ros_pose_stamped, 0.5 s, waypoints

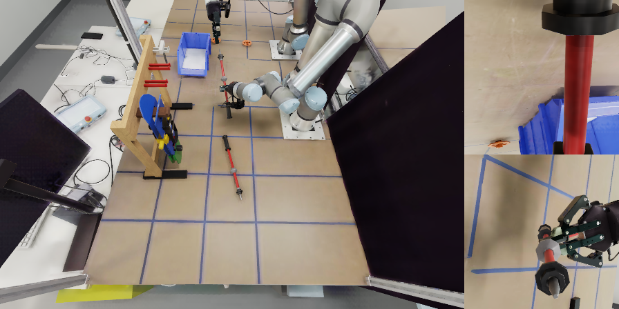R 520 62 318, -17 79 -59, -14 57 81, 87. L 475 258 171, 41 -72 -56, 91 36 22, 13. Camera 453 1085 914, -2 -47 -88, -100 -1 3
right_pose: {position: {x: 0.5197, y: 0.0616, z: 0.3184}, orientation: {x: 0.104, y: -0.886, z: -0.449, w: 0.045}}
right_gripper: {position: 0.0869}
left_pose: {position: {x: 0.4750, y: 0.2583, z: 0.1712}, orientation: {x: 0.538, y: 0.699, z: -0.180, w: 0.435}}
left_gripper: {position: 0.0127}

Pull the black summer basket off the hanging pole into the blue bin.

right_pose: {position: {x: 0.5172, y: 0.0664, z: 0.3172}, orientation: {x: 0.109, y: -0.885, z: -0.451, w: 0.041}}
right_gripper: {position: 0.0874}
left_pose: {position: {x: 0.4759, y: 0.2588, z: 0.1715}, orientation: {x: 0.538, y: 0.699, z: -0.181, w: 0.435}}
left_gripper: {position: 0.0002}
